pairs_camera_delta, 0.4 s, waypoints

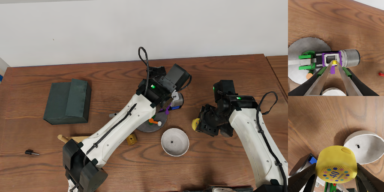R 228 116 687, -19 37 91, -35 84 -41, 53. L 76 -16 675, 12 -10 99, 96 -25 -15, 31. Camera 819, -1 -48 -88

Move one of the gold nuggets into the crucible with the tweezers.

R: position x=+0 y=+0 z=+0 rotation rx=+0.0 ry=+0.0 rz=+0.0 grip=-10 | L: position x=+5 y=+1 z=+15 rotation rx=-0.5 ry=-1.5 rz=+0.3 grip=-7
